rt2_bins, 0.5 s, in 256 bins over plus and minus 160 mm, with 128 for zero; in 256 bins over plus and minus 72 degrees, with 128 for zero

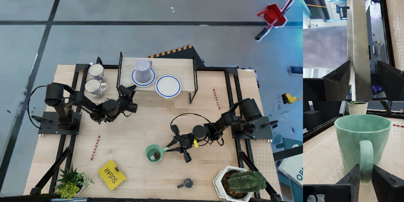R -125 -61 65, -36 89 -28, 93 37 1, 12. L 170 115 139, 83 -56 -7, -6 4 -100, 31. Camera -289 16 1026, 40 1 -92, 2 -100 0

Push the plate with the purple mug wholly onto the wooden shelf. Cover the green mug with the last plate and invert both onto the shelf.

0 128 128 128 128 128 128 255 84 99 148 126 125 130 154
